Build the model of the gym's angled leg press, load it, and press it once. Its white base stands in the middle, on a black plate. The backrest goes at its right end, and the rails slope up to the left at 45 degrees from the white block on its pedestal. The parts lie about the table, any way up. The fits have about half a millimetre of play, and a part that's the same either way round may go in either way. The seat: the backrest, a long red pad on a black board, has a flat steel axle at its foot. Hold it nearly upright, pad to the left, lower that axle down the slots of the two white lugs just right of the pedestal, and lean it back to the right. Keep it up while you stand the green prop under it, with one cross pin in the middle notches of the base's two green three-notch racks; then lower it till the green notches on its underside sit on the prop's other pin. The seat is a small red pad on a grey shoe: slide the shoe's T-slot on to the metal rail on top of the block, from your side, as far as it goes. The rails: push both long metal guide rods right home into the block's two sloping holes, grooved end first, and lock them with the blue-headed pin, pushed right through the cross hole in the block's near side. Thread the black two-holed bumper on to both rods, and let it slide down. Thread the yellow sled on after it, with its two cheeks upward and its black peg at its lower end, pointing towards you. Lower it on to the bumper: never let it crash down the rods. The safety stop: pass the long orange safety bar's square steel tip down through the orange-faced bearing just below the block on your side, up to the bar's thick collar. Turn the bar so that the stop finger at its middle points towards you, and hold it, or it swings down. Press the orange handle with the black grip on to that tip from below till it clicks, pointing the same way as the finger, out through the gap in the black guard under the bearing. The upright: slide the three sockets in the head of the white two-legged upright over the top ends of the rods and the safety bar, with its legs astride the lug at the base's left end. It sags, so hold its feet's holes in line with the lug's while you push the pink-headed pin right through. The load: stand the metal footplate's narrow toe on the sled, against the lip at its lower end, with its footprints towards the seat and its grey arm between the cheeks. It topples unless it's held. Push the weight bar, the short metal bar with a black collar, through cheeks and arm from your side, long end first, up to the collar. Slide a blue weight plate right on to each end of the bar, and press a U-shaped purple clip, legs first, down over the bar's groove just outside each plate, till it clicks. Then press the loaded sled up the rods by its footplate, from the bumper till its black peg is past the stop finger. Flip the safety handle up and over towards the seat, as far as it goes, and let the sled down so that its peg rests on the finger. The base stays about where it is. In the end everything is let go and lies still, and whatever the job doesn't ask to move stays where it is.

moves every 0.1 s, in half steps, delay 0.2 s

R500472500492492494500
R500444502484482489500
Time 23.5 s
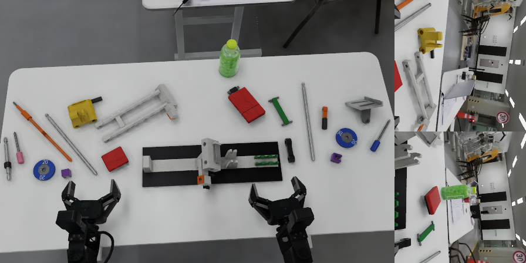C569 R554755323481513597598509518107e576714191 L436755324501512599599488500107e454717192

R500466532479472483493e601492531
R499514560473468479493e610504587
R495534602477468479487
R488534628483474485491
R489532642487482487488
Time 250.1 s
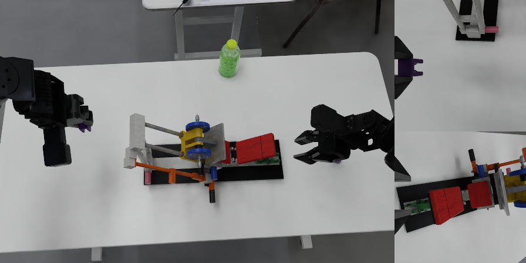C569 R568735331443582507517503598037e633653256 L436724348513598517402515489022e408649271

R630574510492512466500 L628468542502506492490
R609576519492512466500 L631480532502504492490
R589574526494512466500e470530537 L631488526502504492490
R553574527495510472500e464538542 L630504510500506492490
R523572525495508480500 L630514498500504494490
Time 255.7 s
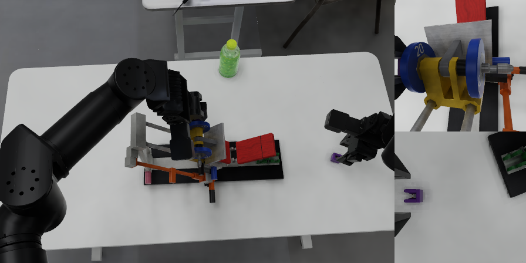C569 R607764339484599506533500594043e625662264 L505732353527594519404528496026e440657285

L498496502
L498496502
L498496502
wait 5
R496522502 L496486498
R492546502 L492472494
R490550500 L484448491
R494538498 L482438489
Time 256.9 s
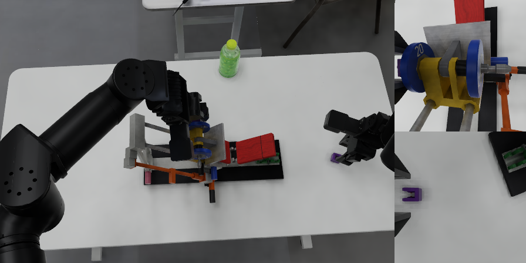C569 R607767339484599506533499594043e624663265 L505730352527594519404528496032e439656285

R498520500 L488454495
R498516500 L496482500
R496516504
R496512502500502502460
R498502502500502502460
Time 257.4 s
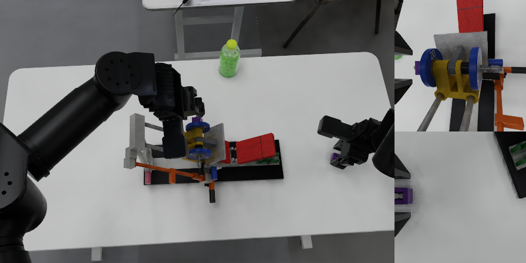C569 R606774339485599506533500594043e621667267 L503721351527594519404528497032e434653284

R502498502500502502468
R500498502500500500480
R500498502502500500480
R498498502502500500480
R500488498
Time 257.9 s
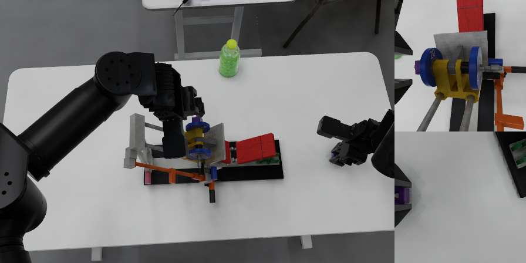C569 R605775339484599506533500594022e620668267 L502721351527594519404528496032e434653284

R500480496
R500470498
R498470498
R498474498
R498480498
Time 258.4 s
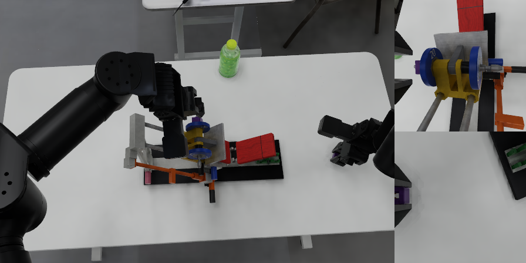C569 R605772338484598506534500594022e622666266 L502721351527594519404528496032e434653284

R500482498
R500484498
R502484498
R500484498
R502488498
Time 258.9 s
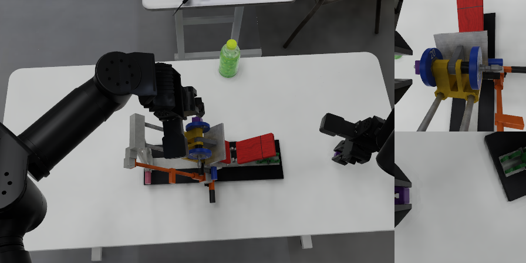C569 R605767338484598506534500594022e624663264 L502721351527594519404528496032e434653284

R500494500
hold
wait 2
R492472498512508509490
R482446497523516517490
R454434490533524526490
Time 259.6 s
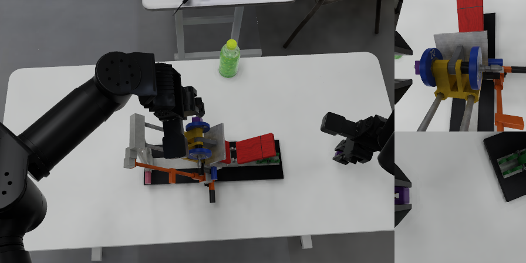C569 R604764337483598508534499594022e626661262 L502721351527594519404528496032e434653284

R425436482539526530490
R395438469541526530490
R379436466543528532490
R366438460541524532490
R370446458537524530490
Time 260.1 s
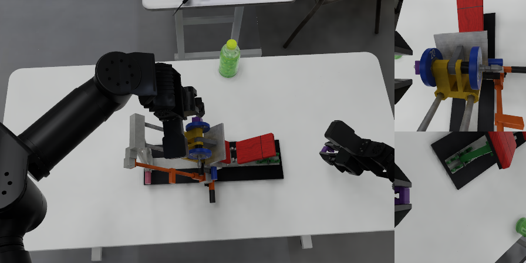C569 R588748335468583545558479579022e637657246 L502721351527594519404528496032e434653284

R366450458535522528490
R364454457533522528490
R358458455533520530490
R358458457533520530490
R358464457533522530490
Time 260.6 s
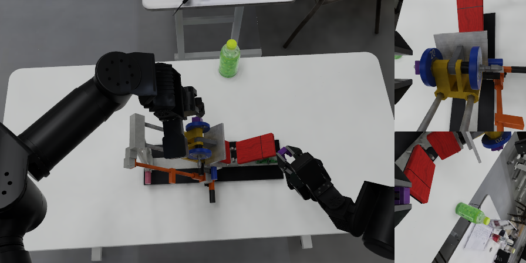C569 R559734329466555576578471556022e638659241 L502721351527594519404528496032e434653284

R356464459535522532490
R358470463538524534490e384640534
R361474469540526534490e357648515
R387490481536528534490
R412502492533526532490
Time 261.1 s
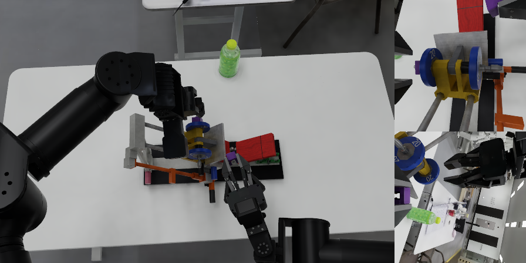C569 R525721322475514596594479527022e620685254 L502721351527594519404528496032e434653284

R449522512525520521490
R471534527517514515490e416556458
R493524522510508506490e456536462
R504518504500506502490
R504502500
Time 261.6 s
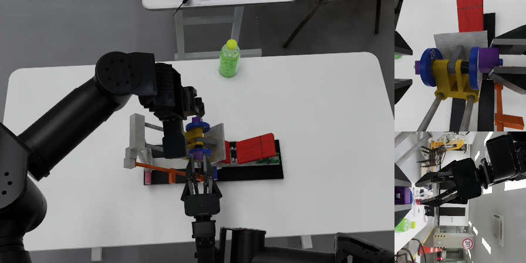C569 R505720323494481598600497506022e589707252 L502721351527594519404528496032e434653284

hold
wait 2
R500508500
R500516502498498500490
R500514500
R500512500e494516468
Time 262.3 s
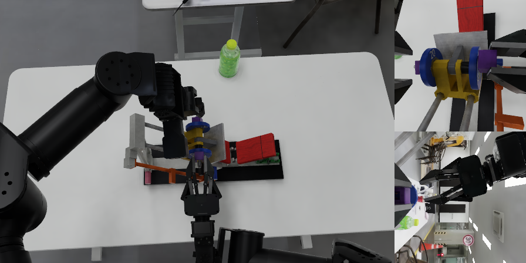C569 R506722323496481598600498503022e587709249 L502721351527594519404528496032e434653284

R500514500e492518462
R506522498
R504516500
R500512500
R500512500e489510481
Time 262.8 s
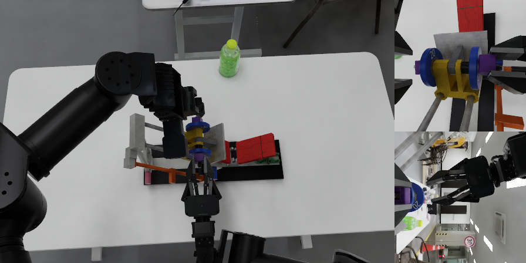C569 R506726323495482598600498504022e586712244 L502721351527594519404528496032e434653284

R500508500e491508482
R502506498
hold
hold
hold
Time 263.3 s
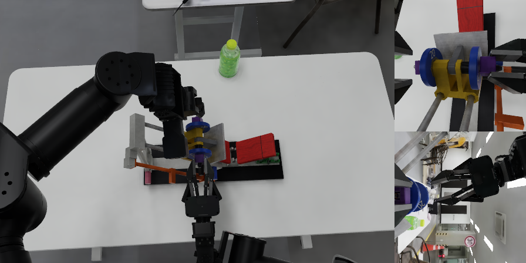C569 R506728323495482598600498504022e585713241 L502721351527594519404528496032e434653284

R500504500
R500508500
R500512500
R500512500
R500514500e489508485
R500514500e489508483
R502510498
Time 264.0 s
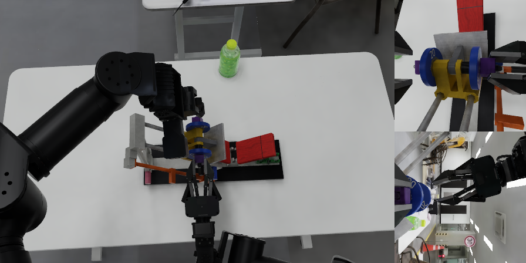C569 R506729323495482598600498504022e584713241 L502721351527594519404528496032e434653284

R502508500
R502506500
R502506500
R502506498
R502506498
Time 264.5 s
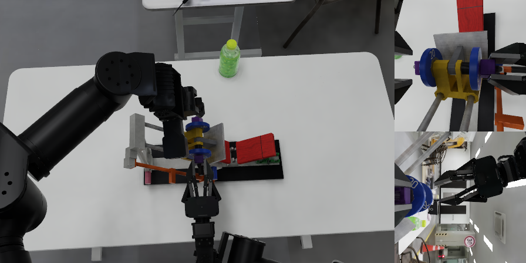C569 R506730323495482598600498504022e583714239 L502721351527594519404528496032e434653284

R502506500
R500506500
R500506500
R502506500
R500506500
R500506500
R500506500
R500504500500500500514
R500502500500500500512
R500502500500500500510
R498492500
R498492500
R498492500
R498492500
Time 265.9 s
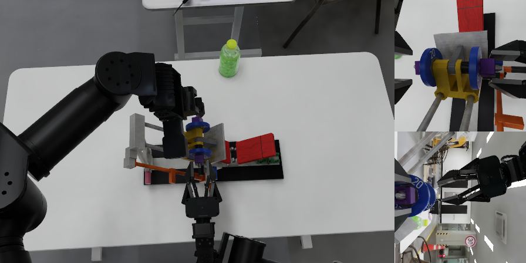C569 R506731323496482598600498504032e583714239 L502721351527594519404528496032e434653284

R498494500
R498494500
R498496500
hold
hold
hold
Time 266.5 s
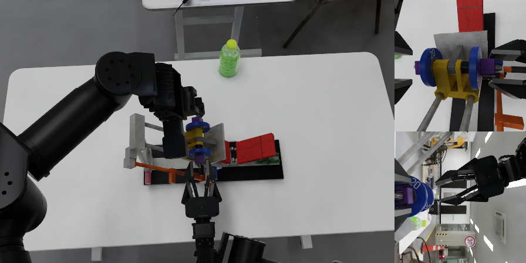C569 R506731323495482598600498504032e583714239 L502721351527594519404528496032e434653284

R501502486
R501506472
R502510464
R502510468
R501508474
R503506480e501506474
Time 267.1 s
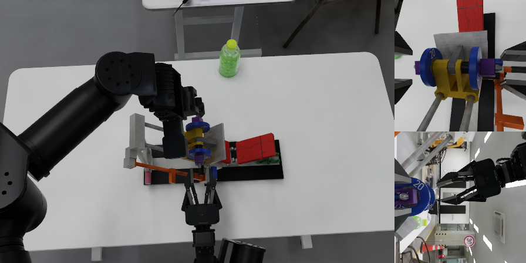C569 R506731319495481598600498504032e583715237 L502721351527594519404528496032e434653284

R503506484e501506472
R505508486
R501504486
R501502484
R501502488
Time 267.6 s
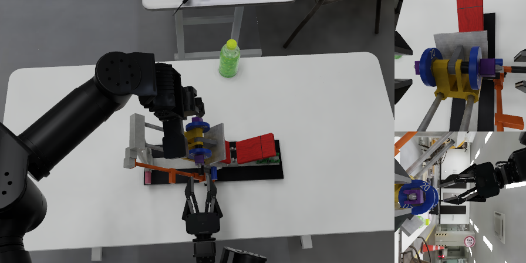C569 R506732314495481598600498505032e584716232 L502721351527594519404528496032e434653284

R502504494
R502504500e499502488
R502502500e499502488
R504504500
hold
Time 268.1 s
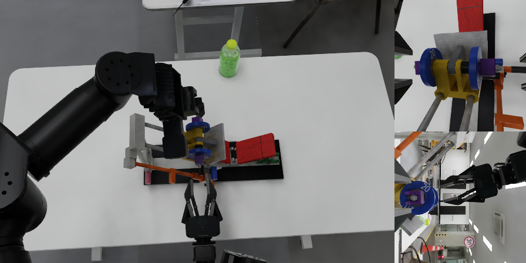C569 R506732312495481598600498505032e584716231 L502721351527594519404528496032e434653284

hold
R507504484486494507500
R512506469471490515500
R523498479459486522500
R530488497453482526500
R549472524449480530500
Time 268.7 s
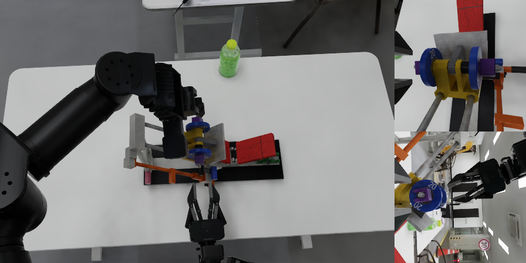C569 R507733310493491599600504508032e588716228 L502721351527594519404528496032e434653284

R556466539446478531500
R561456555448480532500
R563454563449480530500
R557456567453480528496
R538462550475488517500
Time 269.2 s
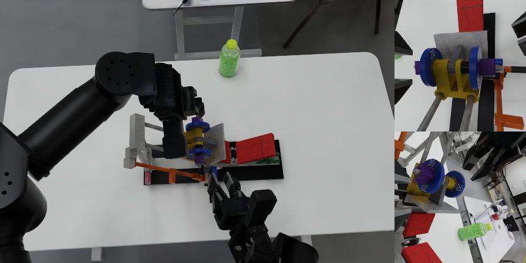C569 R518732314470537588592537515032e613703230 L502721351527594519404528496032e434653284

R539464554473490517500
R524486543457484524500
R535476566461486522500
R511494555471488517500
R498508550479494513500
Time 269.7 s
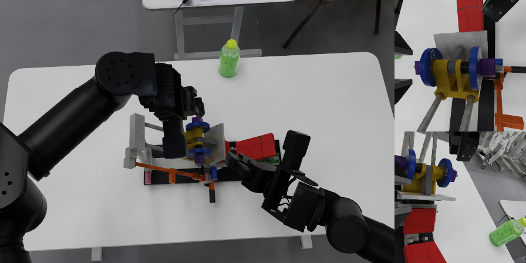C569 R527727326446560559577563507029e626686241 L502721351527594519404528496032e434653284

R489508525490496508500
R495502512
hold
hold
hold
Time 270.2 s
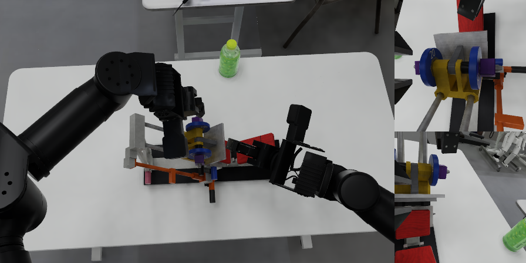C569 R527728333439563548572569502029e624685248 L502721351527594519404528496032e432653283

L495478470500490494500
L491454439503482488500
L487462401507474478495
L492482379509466472495
L495526360508458468488
L499552356510454466491
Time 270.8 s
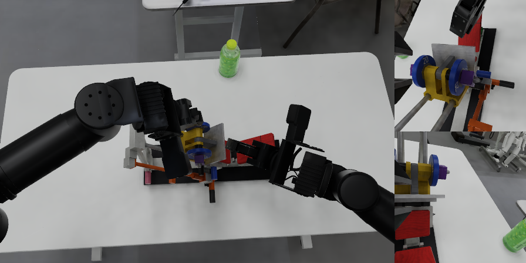C569 R526728333438562548572569503029e624685248 L501714339533590528410539482030e416656275

L504588368508454462486
L508614378506454460491
L507638400504450462489
L510648410504450462493
L517654433504450462489
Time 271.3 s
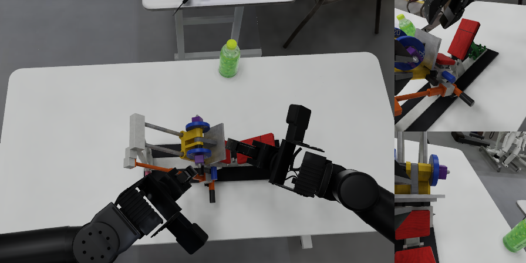C569 R526728333438562548572569503029e624685248 L501727315541574554437566458014e400673255

L516658451504448462494
L517630477506450466500
L516602495506454468500
L523562523505464476500
L526542537503474484500
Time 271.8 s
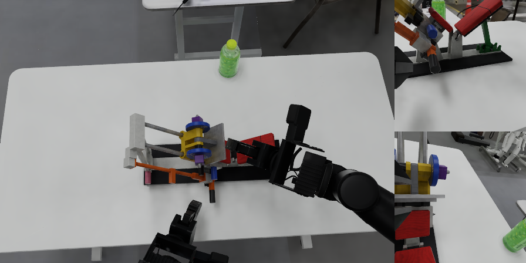C569 R526728333438562548572569503029e624685248 L505762304532553578490584447000e416705236

L519514531502486492500
L504506510500494498500
L496502502
hold
L496500504
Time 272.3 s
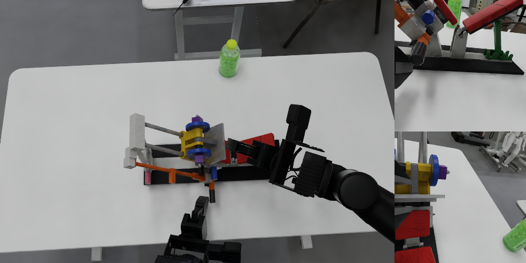C569 R526728333438562548572569503029e624685248 L509769308525549583507585448000e428713229

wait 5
R486514509
R471528521
R469530521
R475524517
R483518513
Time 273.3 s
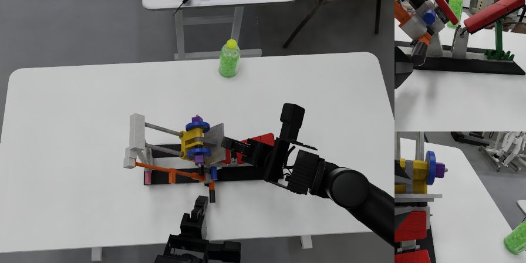C569 R523731336439562548572569503029e620688250 L509769309525549584507585448000e428713229

R484514509
R492508506500500500471
R496502502500500500471
R500500500500500500482
R500500500500500500495
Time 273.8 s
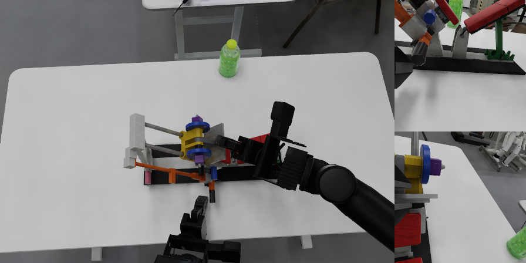C569 R520735338438562548572569503019e616690252 L509769309525549584507585448000e428713229

R500500500500500500495
R500500500500500500495
R494496500
R488490499
R478480499
R468470498
R458462498
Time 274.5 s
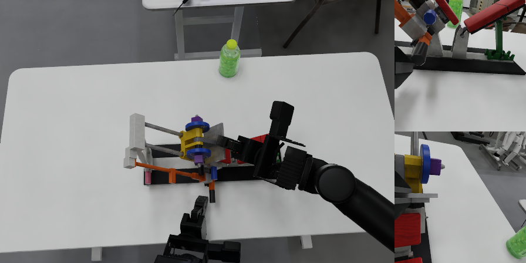C569 R520735338439563548573569502006e616690253 L509769309525549584507585448000e428713229

R454456498
R452456496
R452456496
R454456496
R454456496
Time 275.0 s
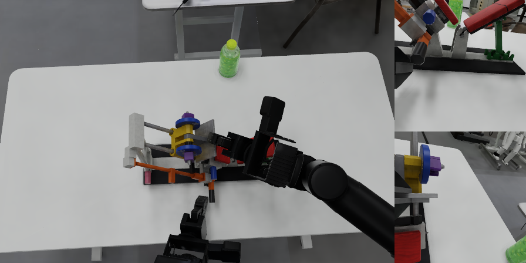C569 R513728338440564549574568501006e612691256 L509769309525549584507585448000e428713229

R456458496
R458458496
R464464496
R468468496
R480480497
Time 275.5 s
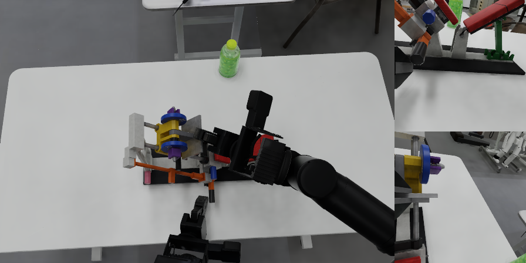C569 R504720338440563548573568502006e608693259 L509769309525549584507585448000e428713229

R488486497
R492492498
R492492498
R494492498
R494492498
R494492498
R496494500
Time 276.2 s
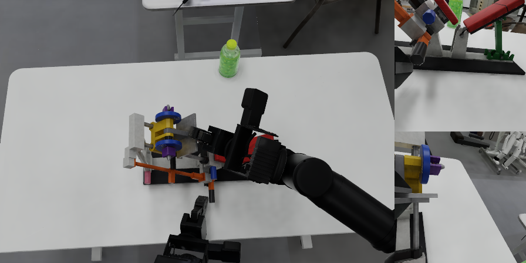C569 R502718338439563548573569502006e606693261 L509769309525549584507585448000e428713229

R498496500
hold
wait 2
L508492496
L516482495
L530474491
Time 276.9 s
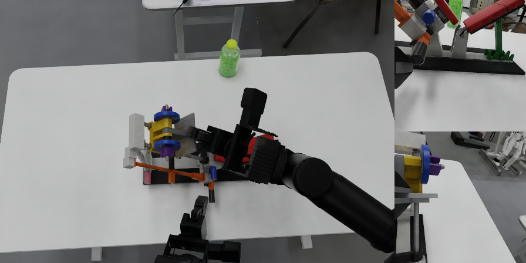C569 R501717338439562548572569502006e606693261 L509769309524549584507585448000e429713230

L537472490
L536472494
L536470498
L536470506
L536470510
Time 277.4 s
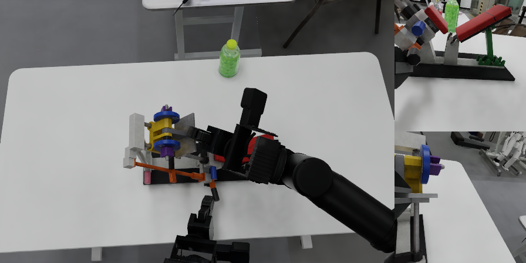C569 R501717338438562548572569503006e606693261 L513764308524549584507585449000e432714231

L531472516
L529474519
L525476525
L523480527e519500513
L519484531e518500511
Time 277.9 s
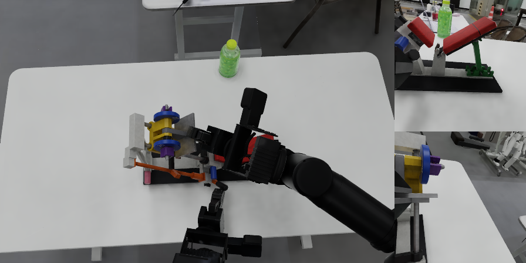C569 R501717338438562548572569503006e606693261 L520757312524549584507585449000e437713237

L516488533
L510490535
L508492534
L505496528
L503498522
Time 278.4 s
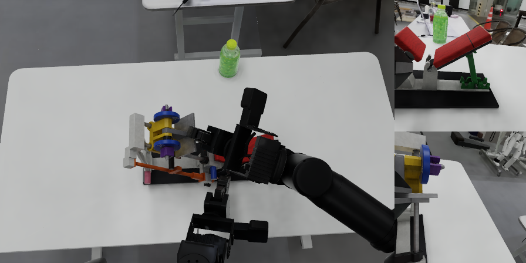C569 R501717338438562548572569503006e606693261 L523754319525548584507586449000e441713241

L504500510
L502498506
R502504500 L502490490
R504506500 L505484474
R504506500 L509490474
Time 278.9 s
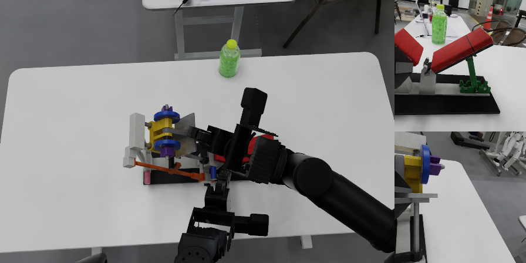C569 R501717338438562548572569503006e606693261 L524753322525549584507585449000e441712243

R504506500 L507494472
R504506500 L503492472
R506506500 L507492470
R504506500 L505496474e499508482
R504504500 L505496478e499508480
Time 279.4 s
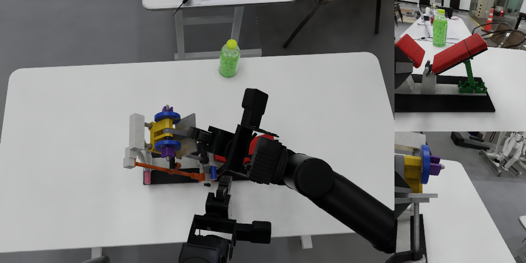C569 R502718337438562548572569503006e606693260 L524750318524548584507586449000e441712242

R502504502 L505500478
R502504502 L503496482
R502504502 L505496480
R502504500 L505498482
L505500488e501506484
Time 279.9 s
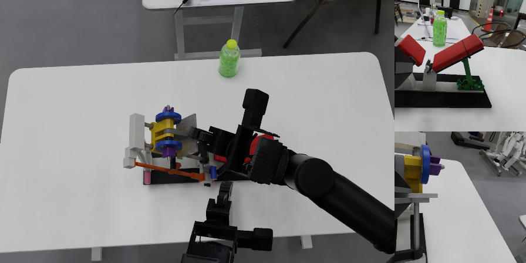C569 R502718338438562548572569503006e606693260 L524749314524548584507586449000e441713240

L502502492e501506484
L500506494
L502504498
hold
L502502498
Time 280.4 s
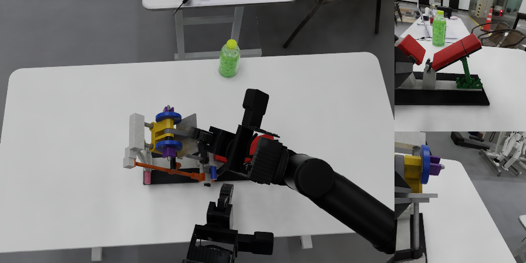C569 R502718338438562548572569503006e606693260 L525748312525548584507586449000e441714238

L502502496
L502500498
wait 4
R500500500500500500514
R500500500500500500512
R500500500500500500510
hold
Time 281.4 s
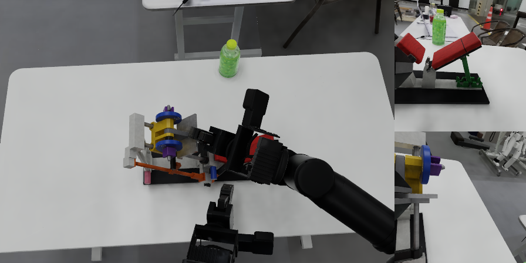C569 R502718338438562548572569503011e606693260 L525748311525549584507585448000e441714238

hold
hold
R508490492
R519482485
R533466476
R544458468
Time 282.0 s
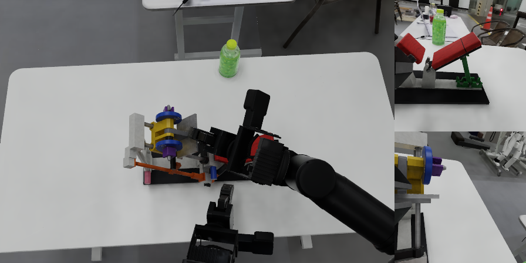C569 R503718337438562548572569503017e607693260 L525748311525549584507585448000e441714238

R529470481
R510490494
hold
hold
hold
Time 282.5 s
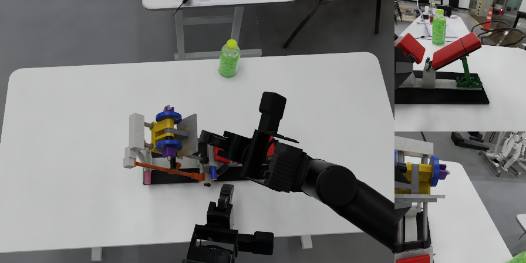C569 R509711332438562548572569503017e614690256 L525748311525549584507585448000e441714238

hold
hold
hold
hold
hold
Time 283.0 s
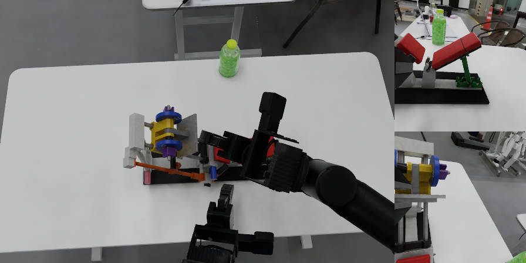C569 R509711332438562548572569503017e614690256 L525748311525549584507585448000e441714238

hold
hold
hold
hold
hold
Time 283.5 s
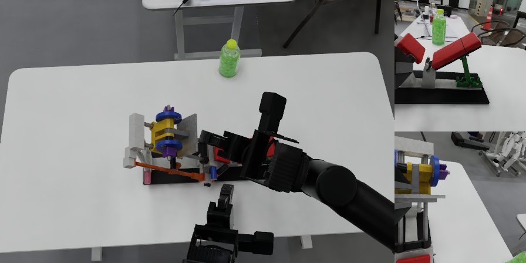C569 R509711332438562548572569503017e614690256 L525748311525549584507585448000e441714238

done
